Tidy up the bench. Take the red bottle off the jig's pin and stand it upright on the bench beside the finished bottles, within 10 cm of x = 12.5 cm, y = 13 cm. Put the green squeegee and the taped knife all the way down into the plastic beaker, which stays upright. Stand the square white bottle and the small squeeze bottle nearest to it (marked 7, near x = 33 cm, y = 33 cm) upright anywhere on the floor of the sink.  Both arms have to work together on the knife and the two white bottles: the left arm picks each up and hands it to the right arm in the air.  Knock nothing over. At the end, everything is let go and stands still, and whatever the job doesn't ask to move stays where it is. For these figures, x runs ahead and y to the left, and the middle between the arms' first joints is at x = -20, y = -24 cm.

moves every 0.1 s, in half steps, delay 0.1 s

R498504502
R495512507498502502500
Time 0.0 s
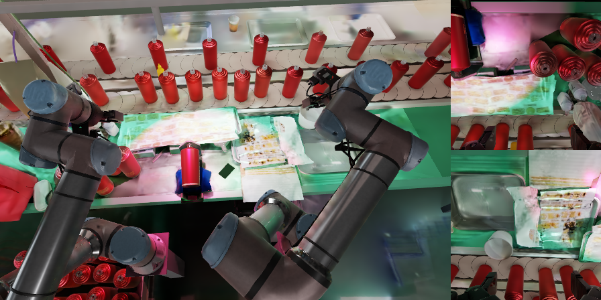C559 R587661396498587549400502491088 L403665381495588547400498493088

R486528518495502505500
R474548528493504507500
R460568539488506510500
R444590548486508511500
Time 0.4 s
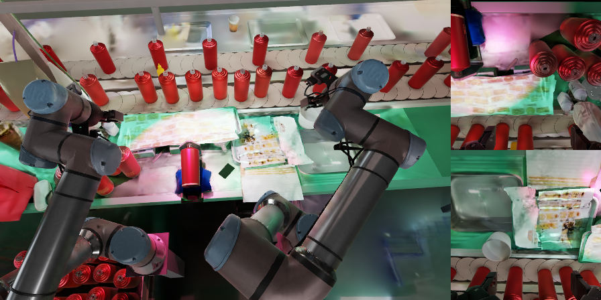C559 R585665398497588548400500493088 L403665381495588547400498493088

R424610554482510511500
R403630558480512510500
R381646556478514510500
R360662550478516508500
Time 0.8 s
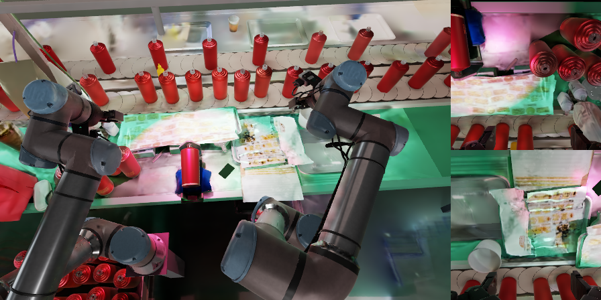C559 R577676404494591542400496496088 L403665381495588547400498493088

R338674537476518506500
R320684522479520502500
R357644510484516499500
R348648494486516497500
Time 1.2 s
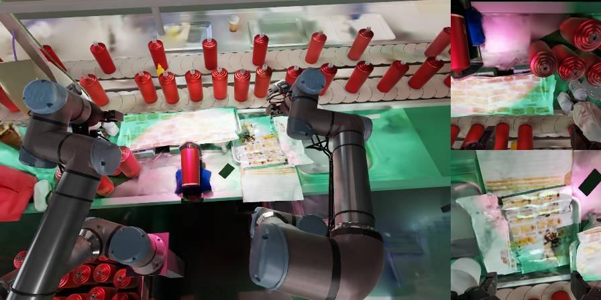C559 R559696409494594534400493504088 L403665381495588547400498493088

R340652476489516496500
R323666455491518494500
R313674434493518493500
R355636441495514495500
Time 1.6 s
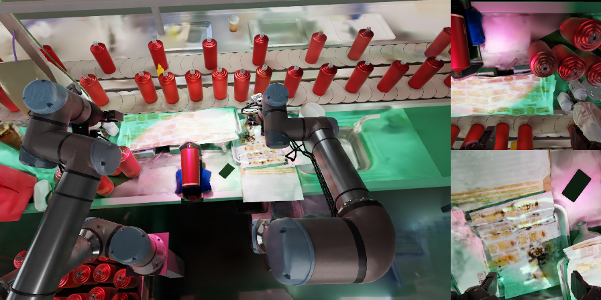C559 R540714407498596529401495511088 L403665381495588547400498493088

R360634425497514493500
R366630412499514494500
R368632396502514492500
R372632385504514493500
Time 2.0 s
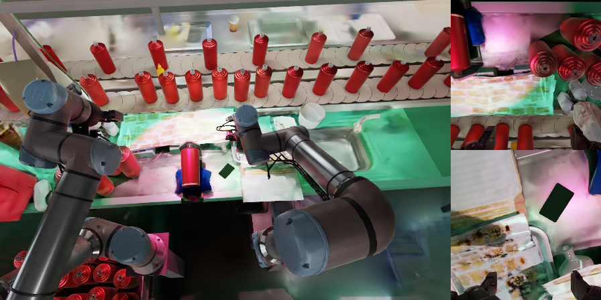C559 R522731399502596527402497518088 L403665381495588547400498493088

R385622381505514493500
R402608387507512495500
R423592397509510496500
R441572415507508497500
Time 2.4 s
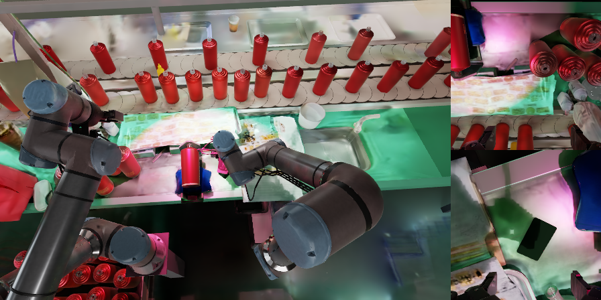C559 R506747384507595529403500524088 L403665381495588547400498493088

R460552435507506497500
R476534458
R487520475
R494510489
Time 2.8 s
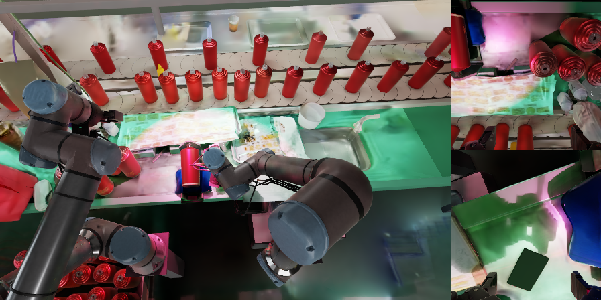C559 R501753376509595531403500526088 L403665381495588547400498493088

R497506493
R498502498
hold
hold
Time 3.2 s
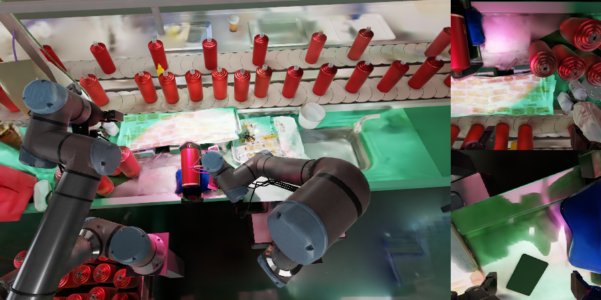C559 R501754376509594532404500526088 L403665381495588547400498493088

hold
hold
R502506502507512497480 L500500500500500500460
R503512507513526494480 L500500500500500500460
R502518509520538490480 L500500500500500500460
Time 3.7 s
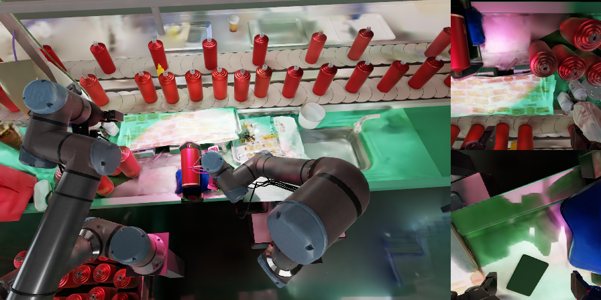C559 R501754376510594532404501528088 L403665381495588547400498493088

R502520511525546489490
R502522511529550487492 L500500500500500500460
R504522511529550485500 L500500500500500500460
R504524509529548485500 L500500500500500500460
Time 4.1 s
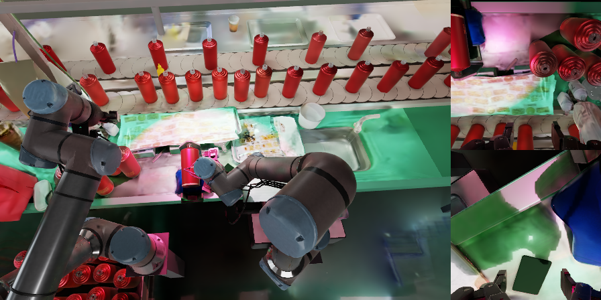C559 R502757377520590538410502544067 L403665381495588547400498493048

R504524509527546487500 L500500500500500500460
R504524509520534490500 L500500500500500500460
R504524509513522494500 L500500500500500500469
R503524507507512497500 L500500500500500500485
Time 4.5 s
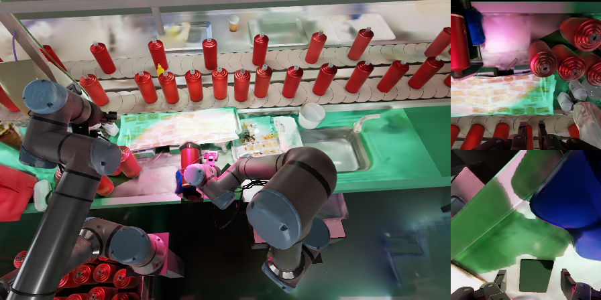C559 R503760378534584543421501561067 L403665381495588547400498493008

R503522507504506499500 L500500500500500500492
R503520507 L500500500500500500495
R501516504
R501512504
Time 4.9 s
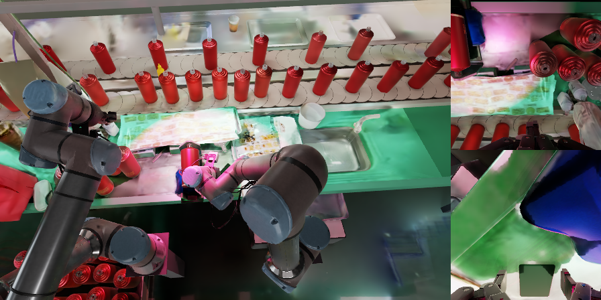C559 R503763378535583543422500563067 L403665381495588547400498493000

R502510502
R502506502
R502504500
R502504500500500500460
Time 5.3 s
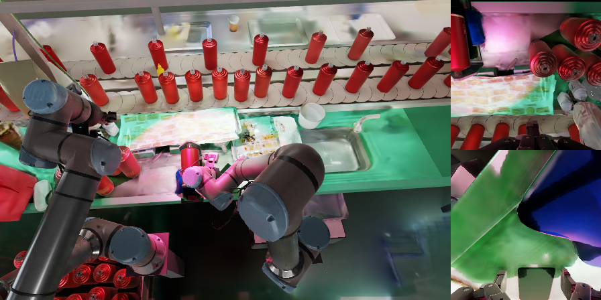C559 R503764379535583543423500563067 L403665381495588547400498493000

R502502500500500500460
R502502500500500500460
hold
R500500500498500500460
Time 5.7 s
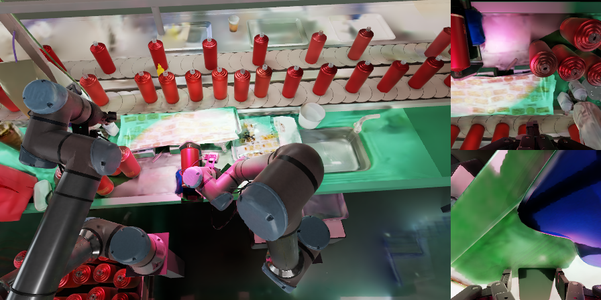C559 R503763379535583544423499563045 L403665381495588547400498493000

R501496494498500500460
R501484496498500500460
R499476496498500500460
R498466498
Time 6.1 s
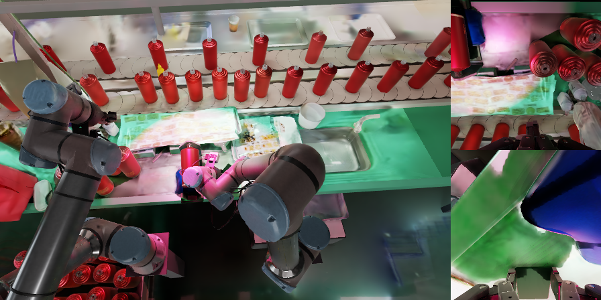C559 R504763379536583543423500563045 L403665381495588547400498493000

R496460499
R496456499
R496456501
R498456502
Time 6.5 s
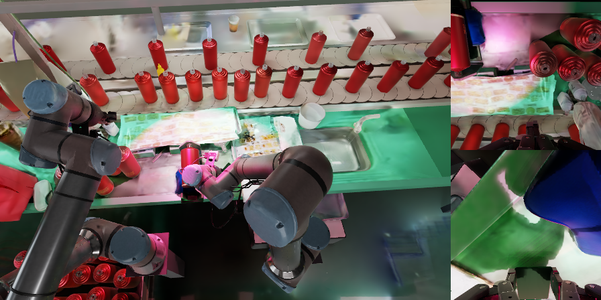C559 R504758378536583543423501563045 L403665381495588547400498493000

R498454502
R498454500
R498454500
R498454500
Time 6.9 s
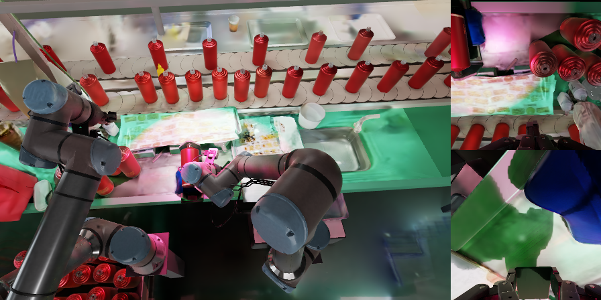C559 R504754378536583543423501563045 L403665381495588547400498493000

R498456502
R498464502
R496466501
R498468502
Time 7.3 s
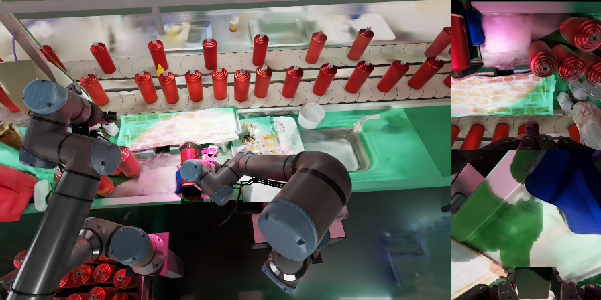C559 R504749378536583543423501563045 L403665381495588547400498493000

R498470502
R498470500
R498472500
R498472500
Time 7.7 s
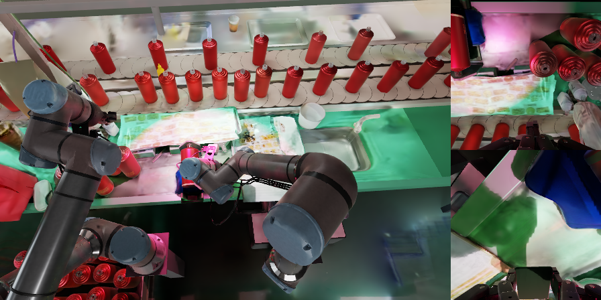C559 R504746378536583543423501563045 L403665381495588547400498493000

R498476500
R498476502
R498478502
R498480502
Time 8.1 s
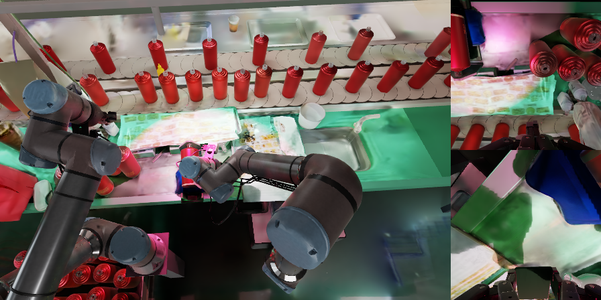C559 R504743378536583543423501563045 L403665381495588547400498493000

R498482502
R498482500
R498484500
R498486500
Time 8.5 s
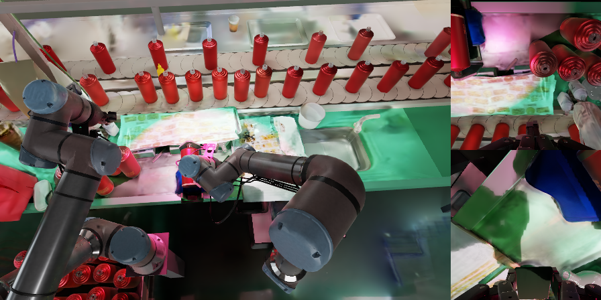C559 R504742378536583543423501563045 L403665381495588547400498493000

R496486499
R496488499
R496488499
R498488500
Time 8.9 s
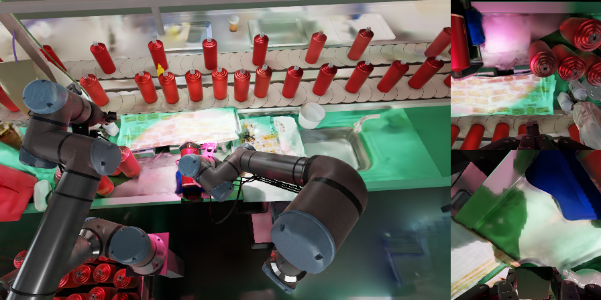C559 R504741378536583543423501563045 L403665381495588547400498493000

R498486502
R498486502
R498486502
R498488502
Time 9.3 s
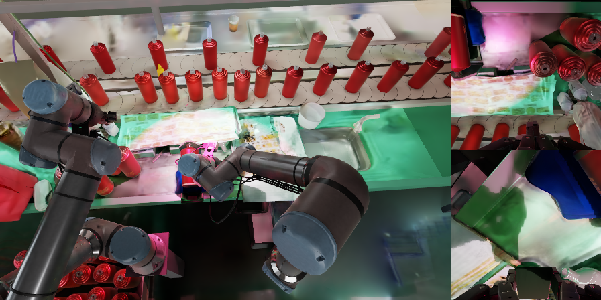C559 R503740378536583543423501563045 L403665381495588547400498493000

R498488500
R498488500
R498490500
R498492500
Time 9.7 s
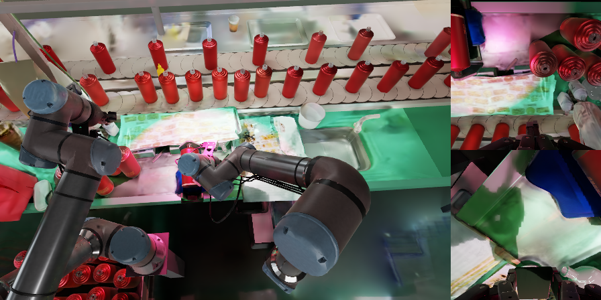C559 R504739378536583543423501563045 L403665381495588547400498493000

R498492500
R498494500
R498494500
R498496500
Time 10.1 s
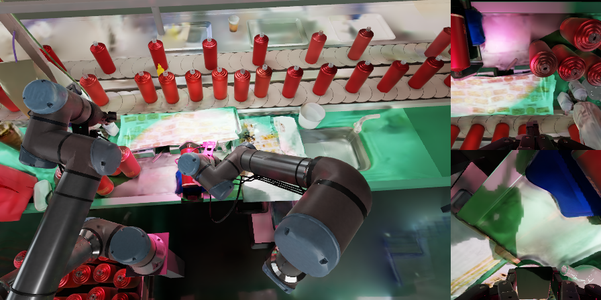C559 R503738378536583543423501563045 L403665381495588547400498493000

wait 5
R501502504
R504502511496498499490
R507500524493496496490
R514500542487494493490
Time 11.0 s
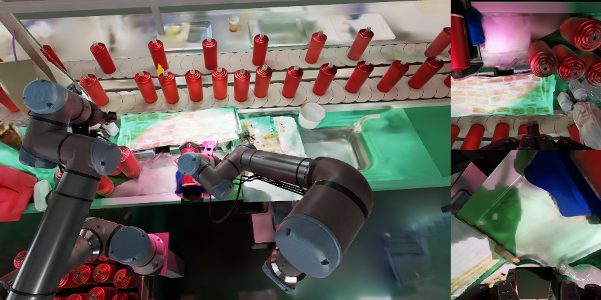C559 R503738379536583543422501563045 L403665381495588547400498493000

R521500559484492491490
R530500575478490489490
R541498594472488488490
R552498608465486489490
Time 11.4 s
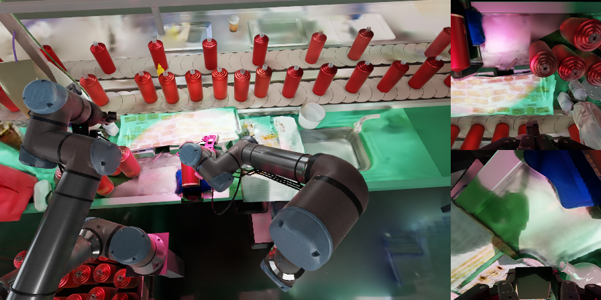C559 R506737386537585538420508560045 L403665381495588547400498493000

R564496621462482488490
R578496632459480490490
R592496641456478493490
R607494648454476495490
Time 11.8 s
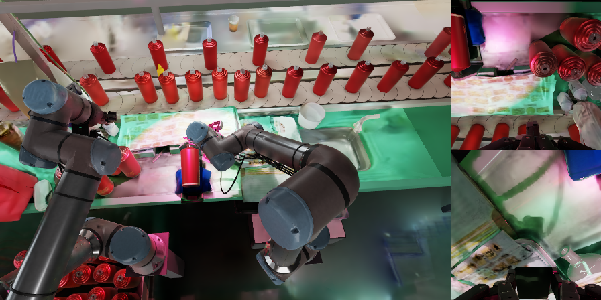C559 R513737401539588527417521552045 L403665381495588547400498493000

R623494651451474499490
R639492652451472502490
R656490651452470507490
R671490648453470511490
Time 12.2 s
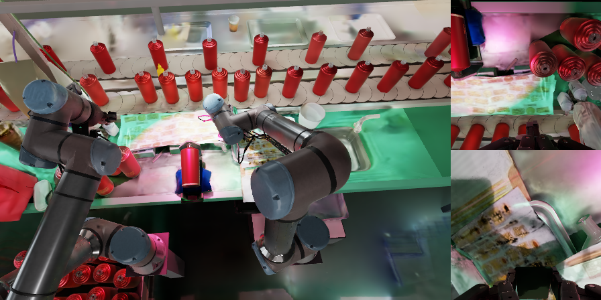C559 R526736417538592515413530539045 L403665381495588547400498493000

R684488640456468516490
R696488633457468520490
R706488622461468523490
R715486610464468526490
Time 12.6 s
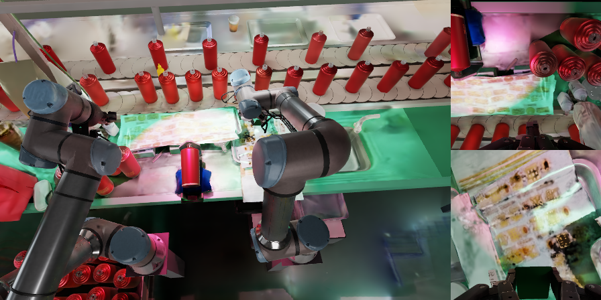C559 R547734434531595501407530522045 L403665381495588547400498493000

R719486596470468527490
R720486584474468528490
R717486569478470528490
R711486556482472529490
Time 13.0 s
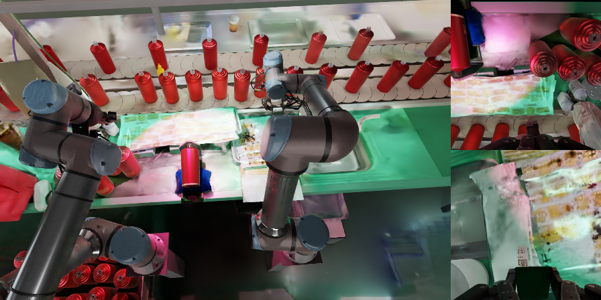C559 R576732448520598491402520504045 L403665381495588547400498493000

R701488544486474528490
R687488533489476526490
R671490524493478525490
R652490516496480522490
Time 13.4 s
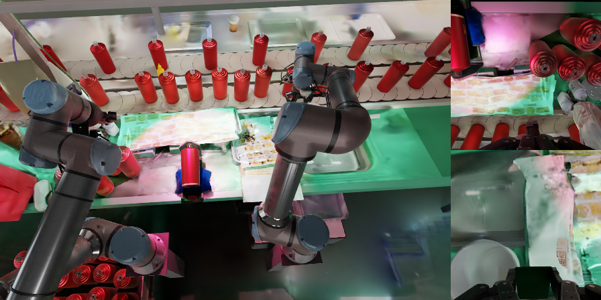C559 R599730453510599487401509492045 L403665381495588547400498493000

R629492509497484518490
R603494504497486514490
R575498503498490510490
R549500501498494508490
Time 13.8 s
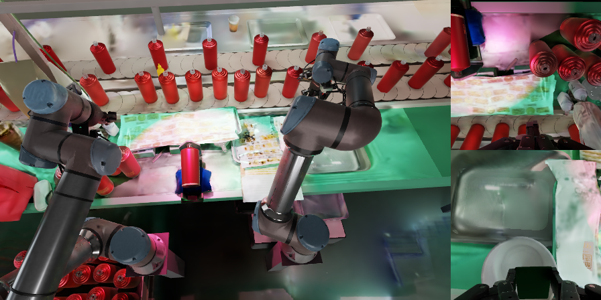C559 R614729454504599486401502485045 L403665381495588547400498493000

R529502500
R516502499
R508502500
R504502499
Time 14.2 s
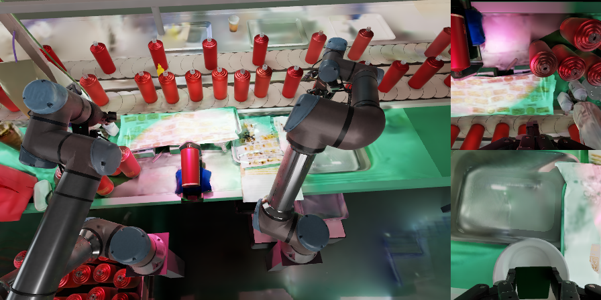C559 R617728455502599486401500484045 L403665381495588547400498493000

R502504500
hold
hold
hold
hold
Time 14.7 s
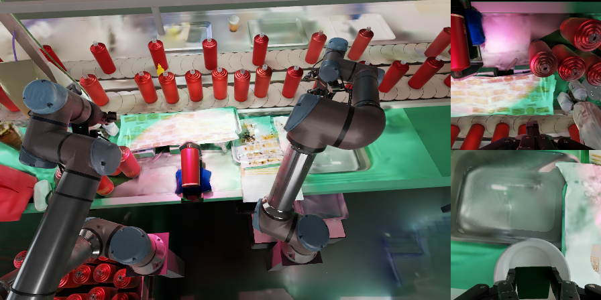C559 R617729455502599486401499484045 L403665381495588547400498493000

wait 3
L501504504
L507518518
L513538539502498502500
L522566562
L532596584503496505500
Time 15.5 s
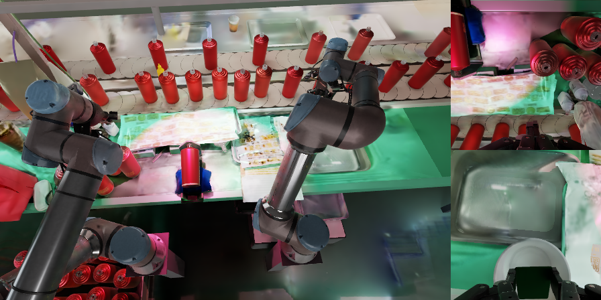C559 R617729455502599486401499484045 L403666383495588547400498493000

L544624598505494507500
L552652606505494507500
L558674607506492509500
L564694600508492510500
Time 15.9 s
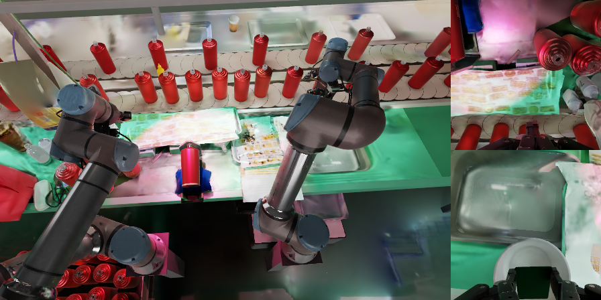C559 R617729455502599486401499484045 L408680395491587548401496490000

L564708586510492510500
L564716568510492510500
L560716547513492509500
L552712525515492509500
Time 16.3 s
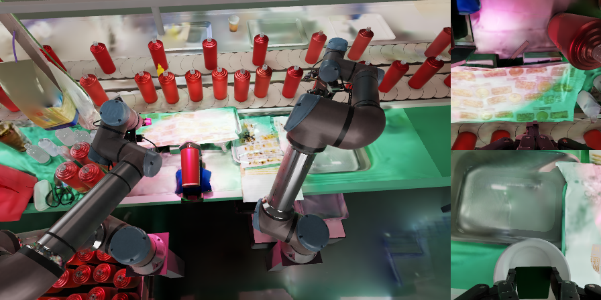C559 R617729455502599486401500484045 L417707407486584552401491486000

L542702502515492509500
L530686483515492507500
L518666469515492507500
L508644459515494505500
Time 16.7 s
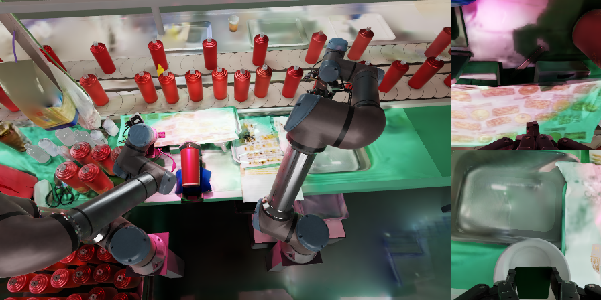C559 R617729455502599486401500484045 L422731407481581556402489482000

L499620453515494505500
L493598452513496505500
L489576453514496503500
L487556461510496502500
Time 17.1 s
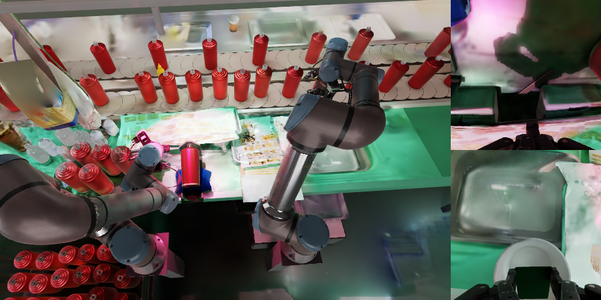C559 R617729455502599486401500484045 L422744403478577560403488480000

L490538469508498502500
L492522480
L496512489
L497506493
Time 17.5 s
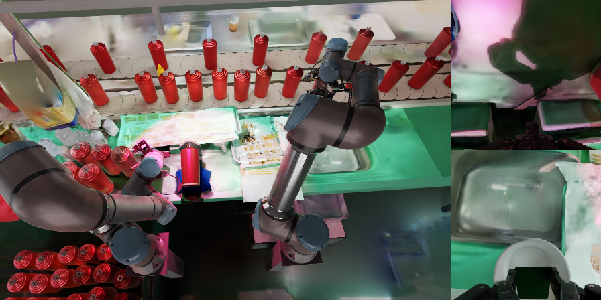C559 R617729455502599486401500484045 L421750399477575562403488478000

L499504496
hold
hold
hold
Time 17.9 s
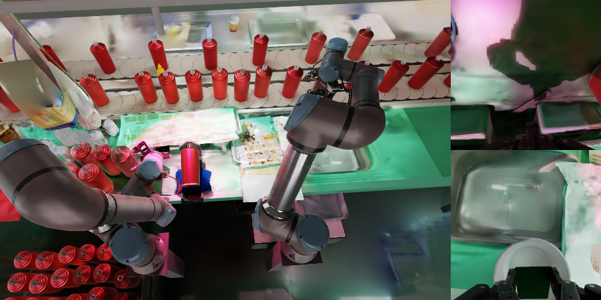C559 R617729455502599486401500484045 L420750398477574563403488478000

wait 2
L499506506
L496514509
L495522513
L495526515
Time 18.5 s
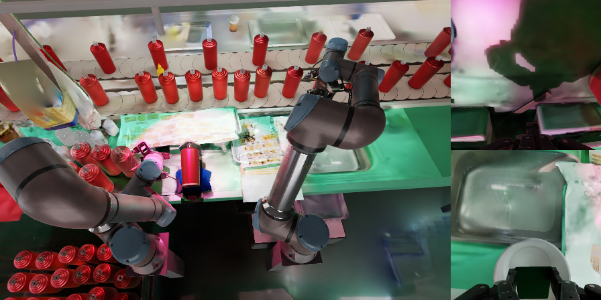C559 R617729455502599486401500484045 L420751399477574563403488478000

L495522513
L495522513
L495520513
L495518513
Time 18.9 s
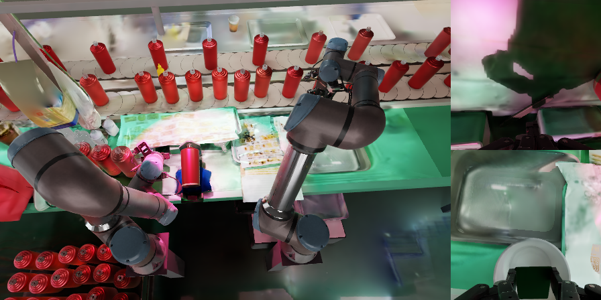C559 R617729455502599486401500484045 L420754400477574563403488478000

L495518513
L496518511
L496518511
L498516510
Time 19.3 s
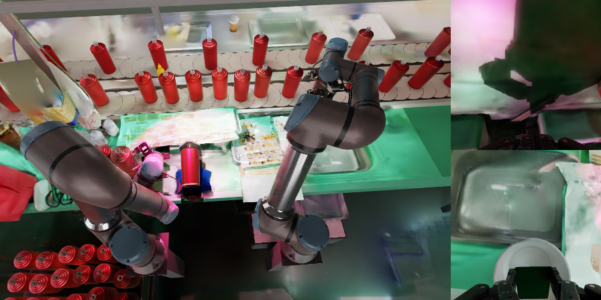C559 R617729455502599486401500484045 L419757401477574563403488478000

L498514510
L498512510
L498512508
L498510508
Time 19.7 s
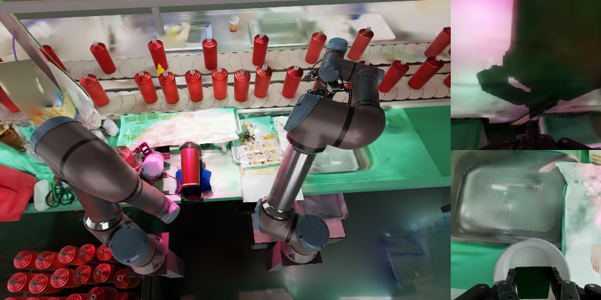C559 R617729455502599486401500484045 L419758402477574563403488478000

L498510508
L499508506
L499506506
L499506504
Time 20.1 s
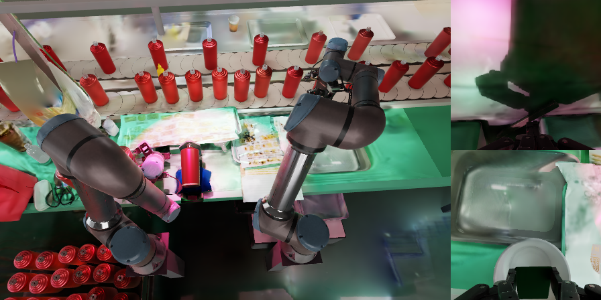C559 R617729455502599486401500484045 L419760403477574563403488478000

L499506504
L499506504
L499506504
L499506504
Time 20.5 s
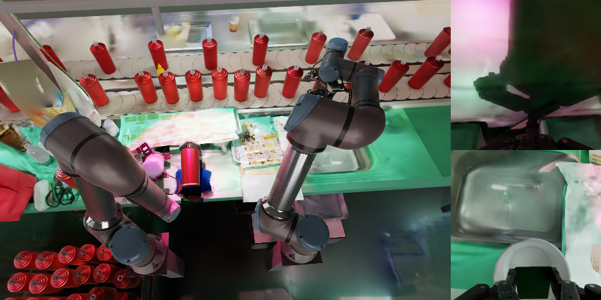C559 R617729455502599486401500484045 L418760403477574563403488478000

L499506504
L499506504
L499506504
L499506504
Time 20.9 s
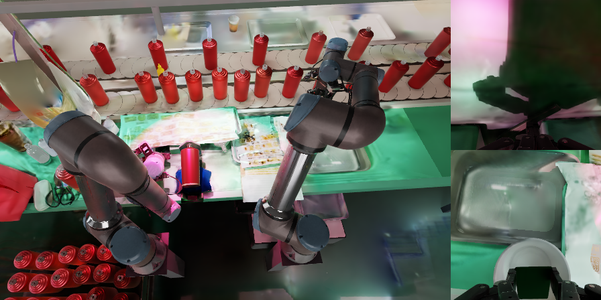C559 R617729455502599486401500484045 L418761403477574563403488478000

L499506504
L499504504
L499504504
L500504502
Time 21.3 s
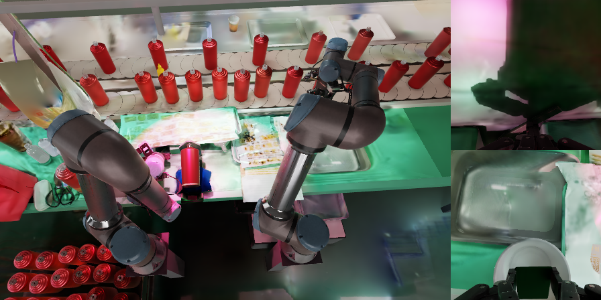C559 R617729455502599486401500484045 L418762404477574563403488478000

L500504502
hold
hold
hold
